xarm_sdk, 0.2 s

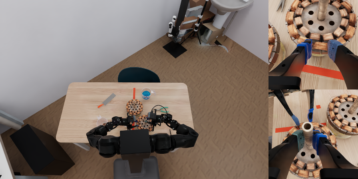R 225 -94 172, 20 79 -58, 97 -24 1, 14. L 225 -19 108, 8 -81 -58, -100 -9 -1, 27. Camera -161 -8 1370, 48 -1 -88, -6 -100 -2
right.set_servo_cartesian([225.5, -93.5, 171.7, 178.7, -54.5, 77.0])
right.set_gripper_position(124)
left.set_servo_cartesian([224.8, -18.6, 108.4, -179.3, -54.7, -85.3])
left.set_gripper_position(243)

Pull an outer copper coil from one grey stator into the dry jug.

right.set_servo_cartesian([221.4, -97.2, 163.8, 179.7, -52.8, 76.6])
right.set_gripper_position(0)
left.set_servo_cartesian([221.1, -22.4, 104.1, -179.6, -54.8, -85.5])
left.set_gripper_position(235)
